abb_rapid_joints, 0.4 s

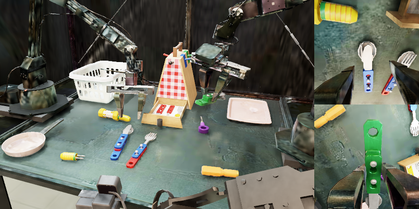R joints 10 -17 33 6 61 -66, -64 -176 178, -14 20 -97, 29 94 15, 21. L joints 3 15 20 -13 54 -89, -23 82 60, -20 -7 -98, 19 -98 3, 50. Camera -727 -251 432, 87 29 -40, 32 -95 0
T_ROB_R: MoveAbsJ [10.1,-16.8,33.0,5.7,60.8,-66.3], vmax, fine, tool0;
T_ROB_R: g_MoveTo 20.8;
T_ROB_L: MoveAbsJ [2.8,14.7,20.2,-12.9,54.2,-88.8], vmax, fine, tool0;
T_ROB_L: g_MoveTo 49.7;

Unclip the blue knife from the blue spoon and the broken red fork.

T_ROB_R: MoveAbsJ [-8.1,-27.2,38.7,16.0,60.9,-78.0], vmax, fine, tool0;
T_ROB_R: g_MoveTo 0.0;
T_ROB_L: MoveAbsJ [2.5,16.4,20.5,-13.2,54.0,-88.1], vmax, fine, tool0;
T_ROB_L: g_MoveTo 50.5;
